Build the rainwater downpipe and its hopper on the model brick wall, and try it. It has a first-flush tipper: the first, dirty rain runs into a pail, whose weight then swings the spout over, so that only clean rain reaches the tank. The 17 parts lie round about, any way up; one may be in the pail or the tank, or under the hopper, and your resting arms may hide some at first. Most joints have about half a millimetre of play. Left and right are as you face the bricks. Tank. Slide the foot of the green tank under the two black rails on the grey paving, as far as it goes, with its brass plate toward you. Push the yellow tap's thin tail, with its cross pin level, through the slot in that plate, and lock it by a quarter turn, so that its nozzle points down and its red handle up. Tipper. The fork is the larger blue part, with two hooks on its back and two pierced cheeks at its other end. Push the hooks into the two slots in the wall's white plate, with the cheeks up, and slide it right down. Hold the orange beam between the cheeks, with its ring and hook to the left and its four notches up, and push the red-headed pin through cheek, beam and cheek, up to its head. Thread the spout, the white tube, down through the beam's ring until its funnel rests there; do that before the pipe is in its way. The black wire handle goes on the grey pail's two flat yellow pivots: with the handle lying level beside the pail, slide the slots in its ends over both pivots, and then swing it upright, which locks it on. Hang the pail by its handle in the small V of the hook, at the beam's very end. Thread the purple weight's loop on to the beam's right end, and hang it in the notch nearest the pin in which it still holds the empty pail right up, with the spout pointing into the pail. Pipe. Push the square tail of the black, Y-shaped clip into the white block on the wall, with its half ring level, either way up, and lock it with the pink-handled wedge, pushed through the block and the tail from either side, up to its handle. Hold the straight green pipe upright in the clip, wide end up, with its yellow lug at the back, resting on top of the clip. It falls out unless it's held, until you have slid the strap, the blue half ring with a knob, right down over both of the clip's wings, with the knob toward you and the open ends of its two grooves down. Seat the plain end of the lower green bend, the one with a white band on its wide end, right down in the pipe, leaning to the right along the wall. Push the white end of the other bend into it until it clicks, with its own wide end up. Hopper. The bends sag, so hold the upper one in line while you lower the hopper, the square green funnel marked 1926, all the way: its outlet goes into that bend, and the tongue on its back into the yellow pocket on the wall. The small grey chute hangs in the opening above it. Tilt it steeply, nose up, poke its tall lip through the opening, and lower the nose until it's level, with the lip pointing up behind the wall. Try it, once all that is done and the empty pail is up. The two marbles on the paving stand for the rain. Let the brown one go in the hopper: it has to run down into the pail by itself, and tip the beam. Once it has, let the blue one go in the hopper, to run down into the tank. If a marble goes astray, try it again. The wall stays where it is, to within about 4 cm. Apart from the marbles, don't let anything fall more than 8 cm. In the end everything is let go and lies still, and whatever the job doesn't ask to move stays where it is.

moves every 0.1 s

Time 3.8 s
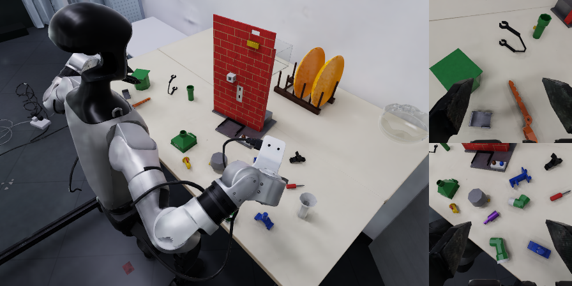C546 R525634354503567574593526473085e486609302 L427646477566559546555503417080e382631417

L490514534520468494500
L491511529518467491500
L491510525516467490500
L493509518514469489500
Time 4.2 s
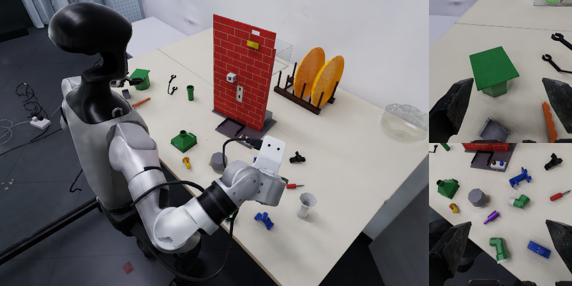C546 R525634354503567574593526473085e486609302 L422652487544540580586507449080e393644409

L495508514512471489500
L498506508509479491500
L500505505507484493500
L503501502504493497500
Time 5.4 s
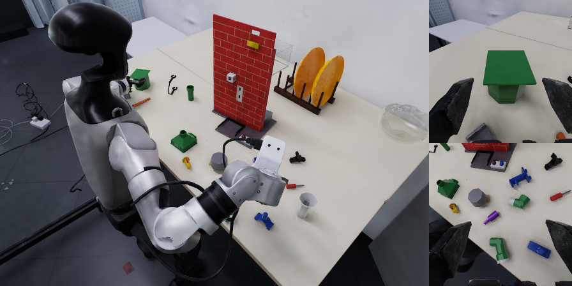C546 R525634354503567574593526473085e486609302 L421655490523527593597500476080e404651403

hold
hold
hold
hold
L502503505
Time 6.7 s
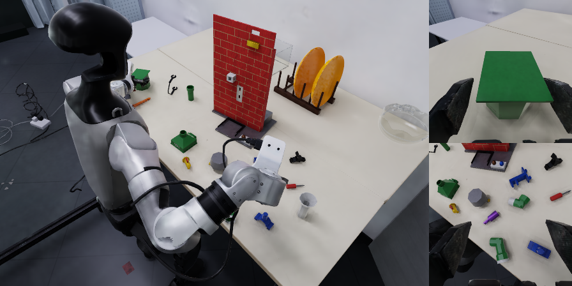C546 R525634354503567574593526473085e486609302 L423659498522528593597500477073e407650409

L501498502501500499460
L501498502501500499460
L501498502500500499460
L501499501500500500460
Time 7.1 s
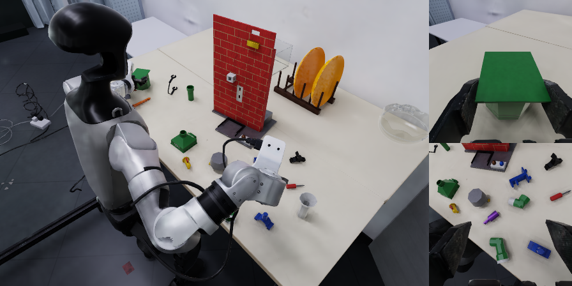C546 R525634354503567574593526473085e486609302 L423659498522527594597500477062e407650410

L500499500500500500460
hold
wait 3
L500491500
L500483500
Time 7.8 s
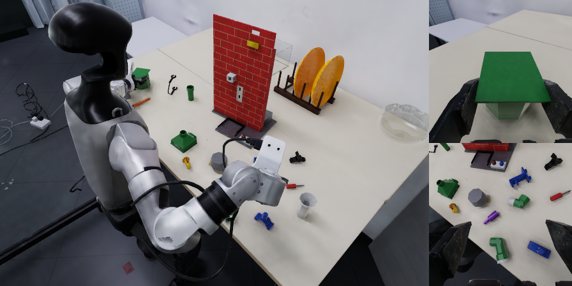C546 R525634354503567574593526473085e486609302 L423657498522528593597500477062e407650410

L500479500
L500480500
L500488500
L500495500
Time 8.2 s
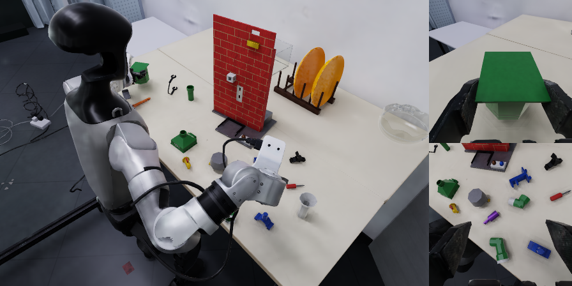C546 R525634354503567574593526473085e486609302 L423651498522527594597501477062e406649412

hold
hold
hold
R496503511502499504500 L504492500503502506490
R492505522503498508500 L508486500506504512490
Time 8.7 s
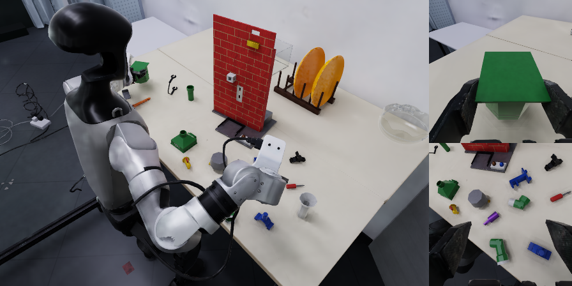C546 R525634356502567575593527473085e487609303 L424649498523526594597504475062e405649413

R483510540505497516491 L516476498511507522490
R476515551506496521491 L520472498513509528490
R471520558506495525495 L524465497516511533490
R468524560505494528500 L525465497516512535490
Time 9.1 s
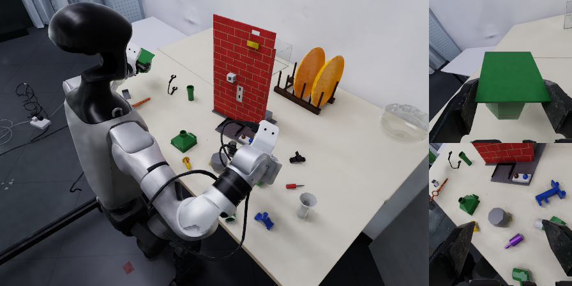C546 R518637375485558580587547482077e495613311 L431637498527518595586540468062e400644417

R467526560505494529500 L525466496517512536490
R466526560505494529500 L525467496517511535490
R467525560504494528500 L523470493518509535490
R469521560505493526500 L522472490519508534490
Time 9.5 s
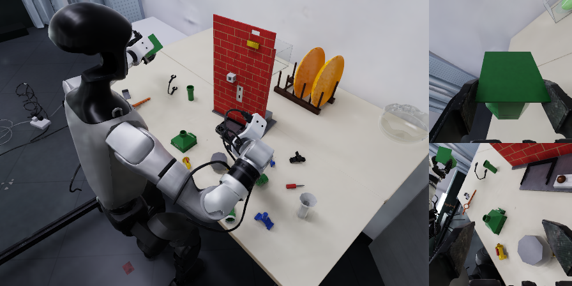C546 R508644397463541583567574493077e502624326 L441624496536510593554579470062e394635425

R471519558505493523500 L522473487522508533490
R475517555505494521500 L520475485523507532490
R481513544504496516500 L521478482525508530490
R485509534503497511500 L521480480525508529490
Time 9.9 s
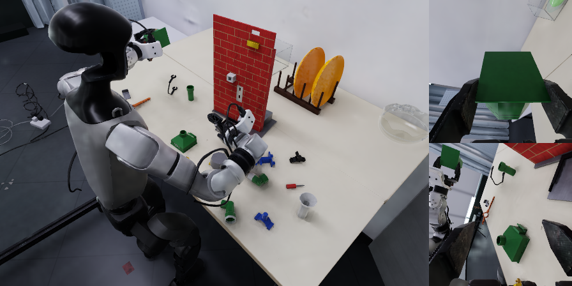C546 R500650415450526583546589501077e502631342 L451615489547501588515598491062e390623431

R491504519502497505500 L524486477526511528490
R494499510502497502500 L526489475527512528490
R496496504 L529497470526516526490
R494494504502497499500 L531501467525519525490
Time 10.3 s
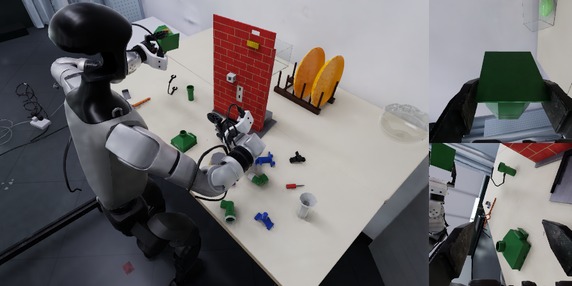C546 R499651417449524583543590501077e502632346 L462614478564496577481596521062e390613434

R494494505502497499500 L532511463523523523490
R494494505502497499500 L532517460522525522490
R496495504 L530528456519529521490
R497497502 L527533455517531519490
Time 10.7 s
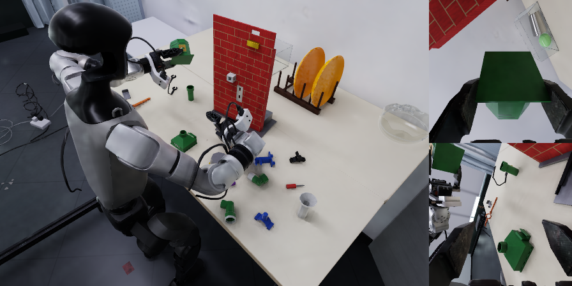C546 R498650418447523582544590503077e502631346 L473622462587502550469581550062e391609435

R498498501 L523539454512533517490
R499498501 L520541454509534515490
L516543453504536513490
L513544452501537511490
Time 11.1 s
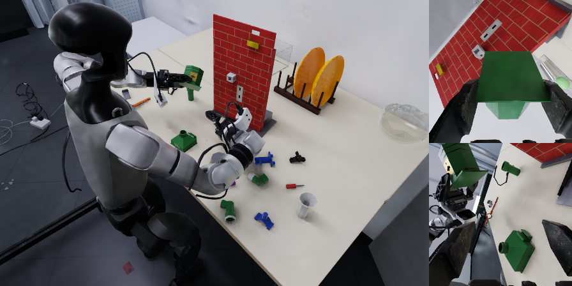C546 R498650418447523582544590503077e502631347 L481636444599515508484572567062e393611436

L511540454498537510490
L510537457497537509490
L510531465500537511490
L510529471503537513490
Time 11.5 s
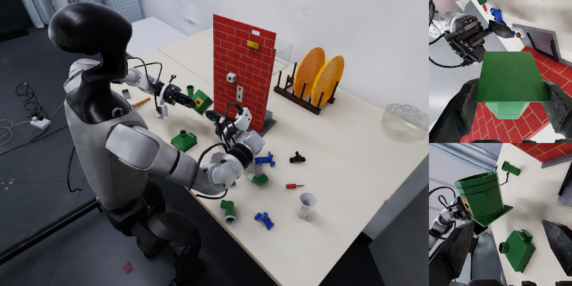C546 R498650418447523582544590504077e502631347 L486646427588524460511572568062e404617440

L511523483508533514490
L512519493512528515490
L509514501512520513490
L507511504510514510490
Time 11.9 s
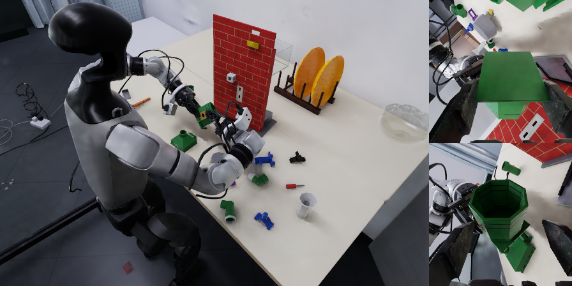C546 R498650419447523582544590503077e502631347 L489651422564543437526566571062e420616443

L504507505505506506490
L504501505
L505497505
L506494503
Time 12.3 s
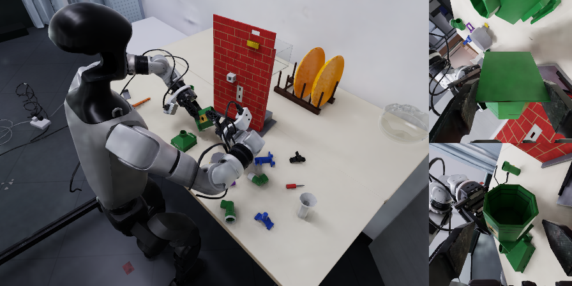C546 R498650419447523582544590503077e502631347 L489654422559548435525565571062e423616443

L507494504500499497490
L507493503500499497490
L506494504500499497490
L504496502
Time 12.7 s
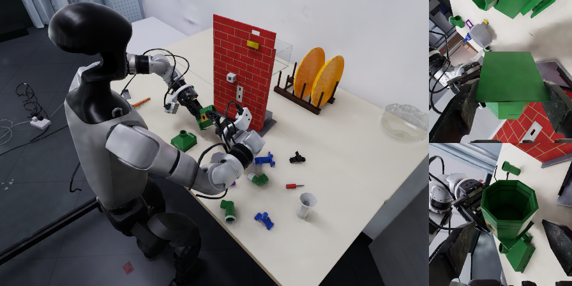C546 R498650419447523582544590503077e502631347 L490653423560548435525565572062e424615443

L503497501
L502498500
hold
hold
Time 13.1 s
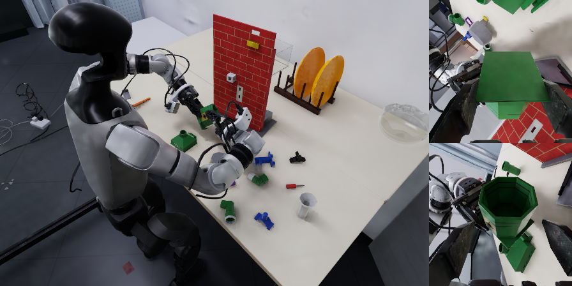C546 R498650419447523582544590503077e502631347 L491652423560547436526565572062e424615443

hold
R497502505
R494504510500501500500
R496503508
R497502507
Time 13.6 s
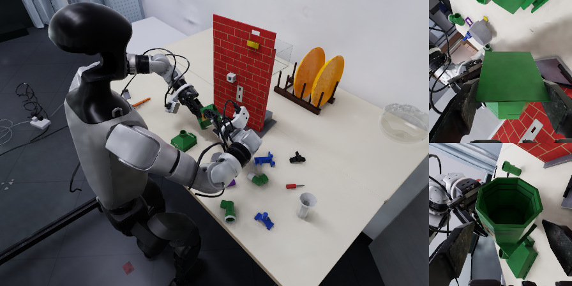C546 R496651421447523582543590503077e501632348 L491652423560547436526565572062e424615443

R497503507
R496503508500501500500
R498502506
R498502505
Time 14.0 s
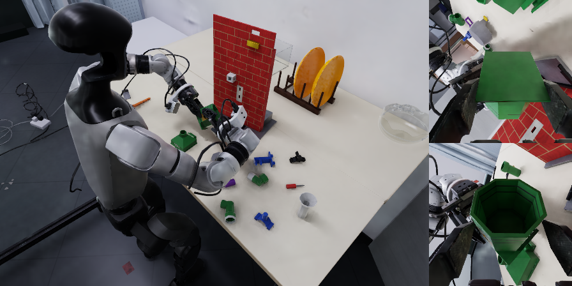C546 R494652423448523582543590503077e500633350 L491652423560547436526565572062e424615443

R497502506
R496502507500501500500
R497502507
R498501504
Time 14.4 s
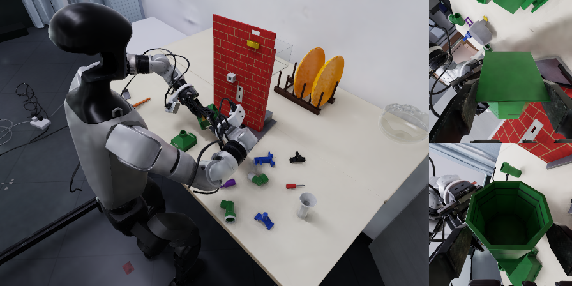C546 R493652426448523582543590502077e500634351 L491652423560547436526565572062e424615443

hold
R500500500500501499460
R500500500500500499460
R499500500500500500460
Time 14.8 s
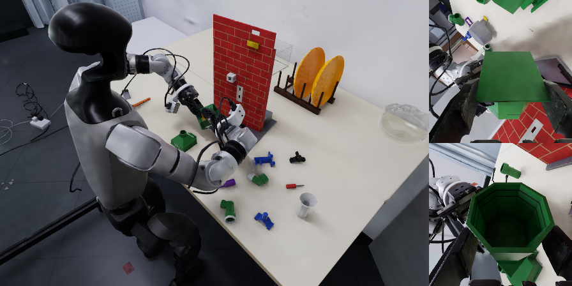C546 R493652426449523583544590502062e500634351 L491652423560547436526565572062e424615443

R499501500500500500460
R500501500500500500460
R500501500500500500460
hold
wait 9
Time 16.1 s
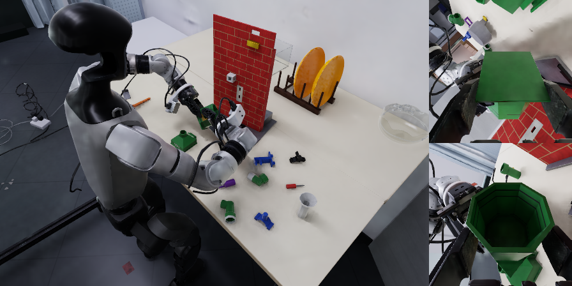C546 R493652426449523583544590502062e500634351 L491652423560547436526565572062e424615443

L499500499500500500514
L499500500500500500511
L499500500500500500508
L499502502
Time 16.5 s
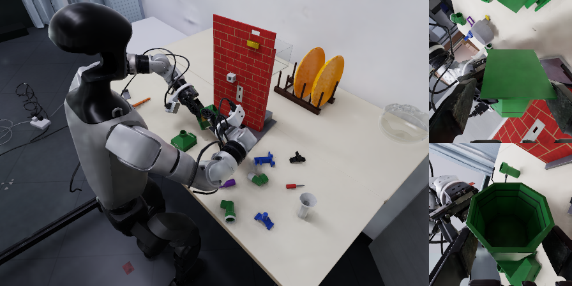C546 R493653426449523583544590502062e500634351 L491652422560546435527565571072e424615443

L500502502
L500502502
L500502502
hold
L496498505
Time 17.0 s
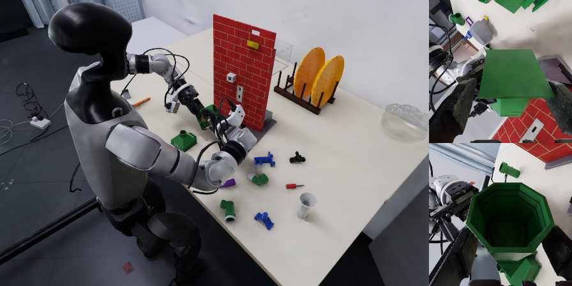C546 R493653426449524583544590502062e500634351 L491652423560547435526565571072e424615443

L491494510
L489492511
L490492509
L492492507
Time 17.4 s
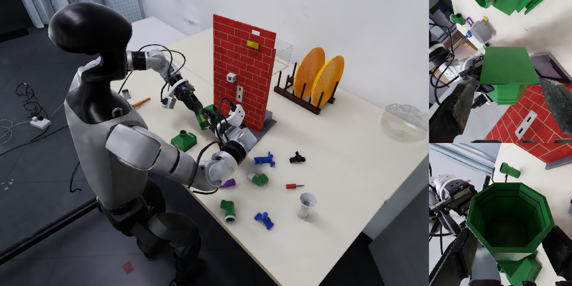C546 R493652426449523583544590502062e500634351 L487650427561547436526565572072e421613443

L493493506
L494494505
L495495505
L495495505
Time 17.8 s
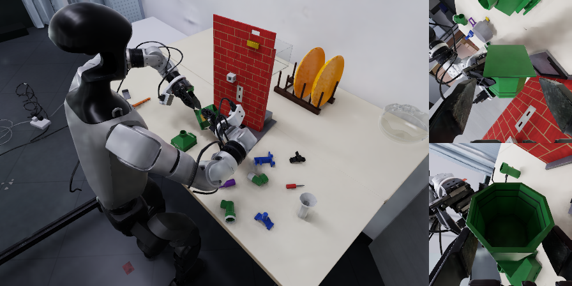C546 R493652426449523583544590502062e500634351 L485648429561547436526565572072e420612444

L495495505
L496497504e498491501
L498498502e500492501
hold
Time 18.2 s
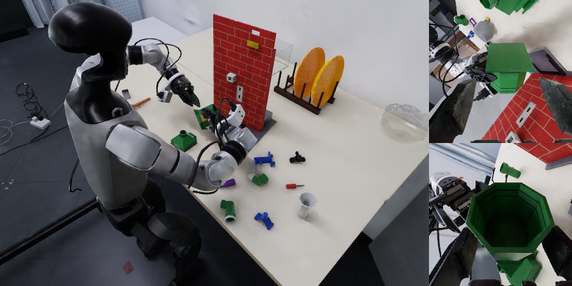C546 R493652426449523583544590502062e500634351 L484647430560547436527564572072e419609444

L499502499
hold
hold
hold
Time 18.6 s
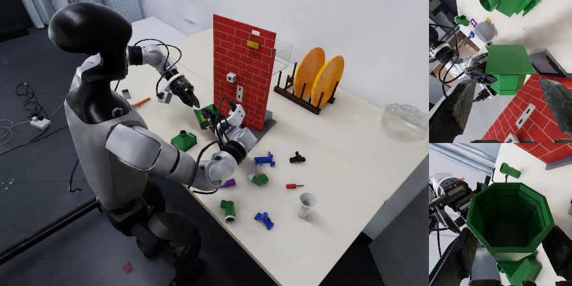C546 R493652426449523583544590502062e500634351 L484647430560547435527565571072e419609444

hold
hold
R493494499500498496490 L498499502494496501500
R487488498500497492490 L495498504488492501500
R480487494500495482490 L491497508478486502488
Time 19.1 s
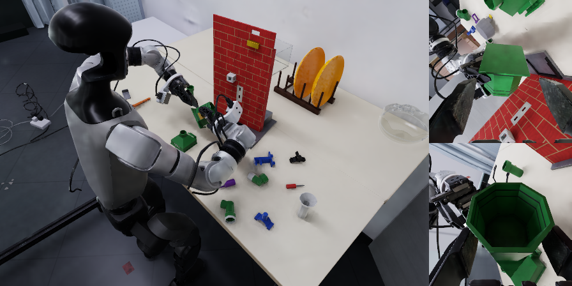C546 R491650426449527581550587503062e499635351 L482647431564542435521571567070e417610444

R478492490499494473490 L489495510472482502488
R488501490499498466490 L488494512467478503493
R501509491500502462490 L488493512465477503500
R518514495502508461490 L488492512464477502500
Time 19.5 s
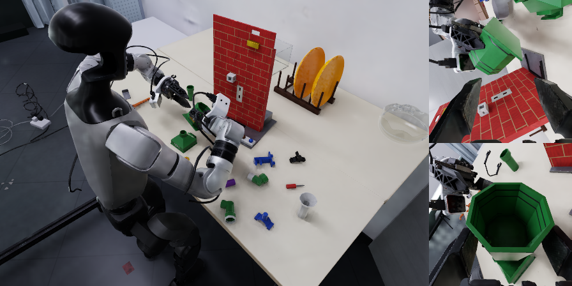C546 R487651423462545580579561504062e498636346 L478646435579520442503593537060e411614443

R530515498504512460490 L487492513464477502500
R537517497506511461490 L487492514464477502500
R539517494507508461490 L487492514464477502500
R530521493504502467490 L487493514464477502500
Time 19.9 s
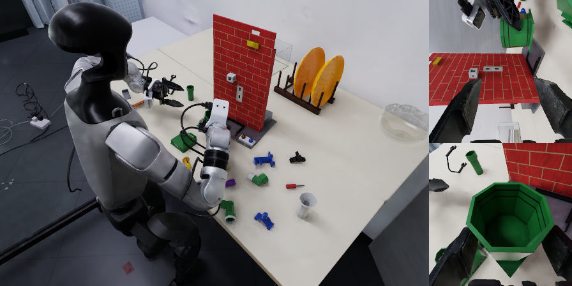C546 R499657421493550586598520496062e497637339 L472645440593503464495600495060e404616440

R520523493501497473490 L486493514464477503500
R513524498500496484490 L487493512463478502500
R511525501499498491490 L486495512462477502500
R507517501499500496490 L486497512462477502500
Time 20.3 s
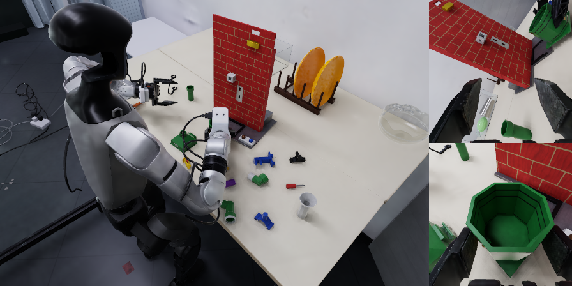C546 R504664421499550587600503500062e496638337 L467643446600496492500588453060e397614438

R503509499 L485498513463477503500
R502503498 L485499513463477503500
R501503498 L484501512462477504500
R501503498 L484503511461477504500
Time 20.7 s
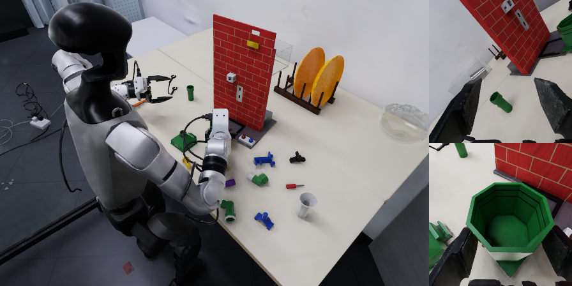C546 R504665421499550586600502500062e496638337 L462641451598502522516561422060e392608436

R501503498 L483504511461477504500
R501502499 L483504509463478504500
L483505508465479504500
L487506505472484503500
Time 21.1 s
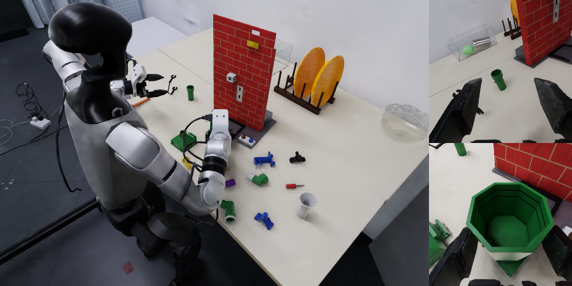C546 R505665421500551586600501500062e496638337 L457640456588518543538528412060e390600434

L489507502477488502500
L493507499486494502500
L495506497493498502500
L497506495497500501500
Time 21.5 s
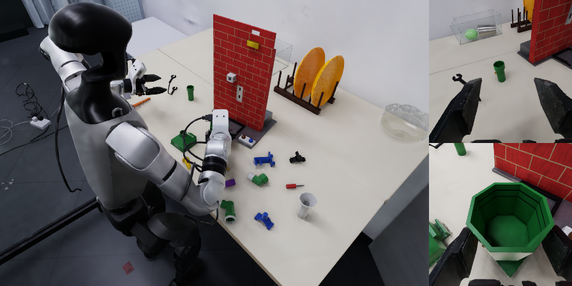C546 R505666421500551586600501500062e496638337 L455641458584525548545515412060e390597433

L498505495
L498505495
L498505495
L499503495
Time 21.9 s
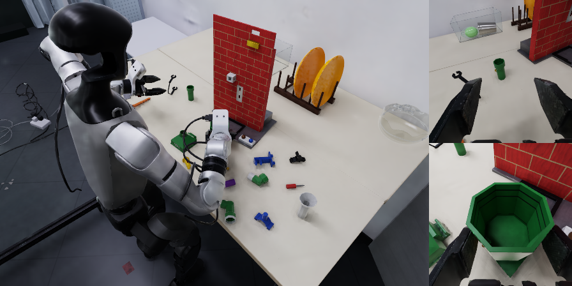C546 R505666421500551586600501500062e496638337 L455642457584526548545515412060e390597433

L500501496
L500501498
hold
hold
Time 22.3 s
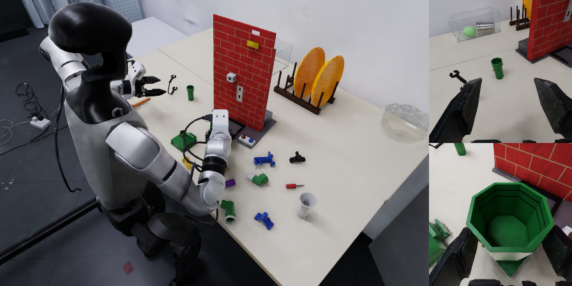C546 R505666421500551586600501500062e496638337 L455642456584526547545514412060e390597433

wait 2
R501500502500499500490
R502500505501498501490
R503500505
R503500505
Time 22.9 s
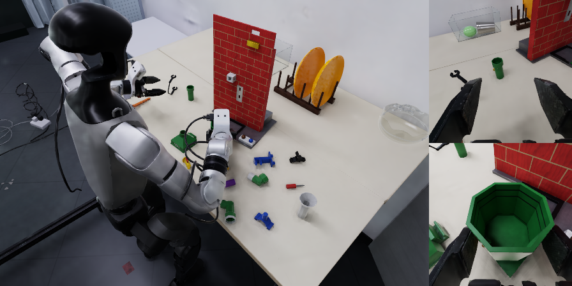C546 R505666422498550587600502501062e496638338 L454642457584526547545514412060e390597433

R503500504
R502501503
R501501502
R500501502
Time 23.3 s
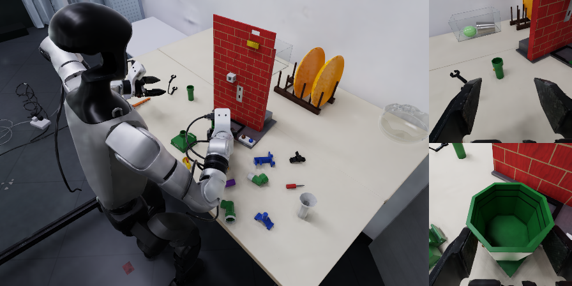C546 R506666423498549587600502501062e496638339 L454642457584526547545514412060e390597433

R499501501
hold
R500501500499498500490
R500501501499496500490
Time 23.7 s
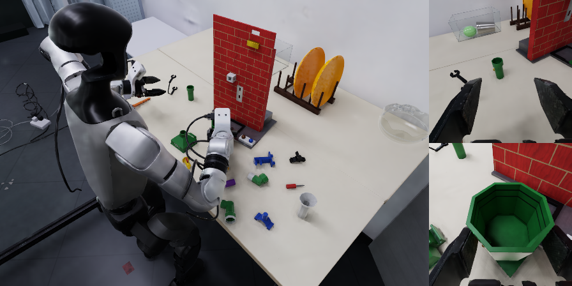C546 R506666423497549587600502502062e497638339 L454642457584526547545514412060e390597433

R501501501499495500490
R501501500499494500490
R501501500500493500490
R502501501500493500490
